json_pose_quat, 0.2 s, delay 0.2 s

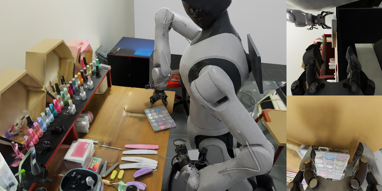R 259 -137 15, 8 1 -100, -81 -58 -7, 96. L 95 157 10, 41 -91 0, -1 0 -100, 59. Camera 88 950 890, 19 -79 -58, -97 -23 0
{"right": {"position": [0.259, -0.137, 0.015], "rotation": [0.023, -0.889, 0.456, -0.034], "gripper": 0.096}, "left": {"position": [0.095, 0.157, 0.010], "rotation": [0.145, -0.150, 0.692, -0.691], "gripper": 0.059}}

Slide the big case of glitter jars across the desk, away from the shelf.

{"right": {"position": [0.257, -0.137, 0.015], "rotation": [0.023, -0.889, 0.456, -0.032], "gripper": 0.095}, "left": {"position": [0.098, 0.157, 0.010], "rotation": [0.147, -0.151, 0.691, -0.692], "gripper": 0.060}}
